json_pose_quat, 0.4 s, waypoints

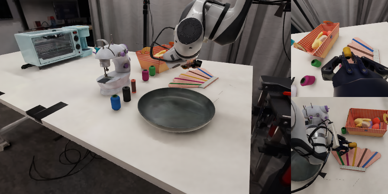R 519 -249 68, 14 -82 -56, -98 -3 -20, 31. Camera 390 518 320, 36 -80 -49, -92 -39 -3
{"arm": {"position": [0.519, -0.249, 0.068], "rotation": [0.256, 0.601, -0.646, 0.395], "gripper": 0.031}}

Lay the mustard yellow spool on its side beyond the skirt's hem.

{"arm": {"position": [0.584, -0.293, 0.039], "rotation": [0.325, 0.675, -0.505, 0.429], "gripper": 0.000}}
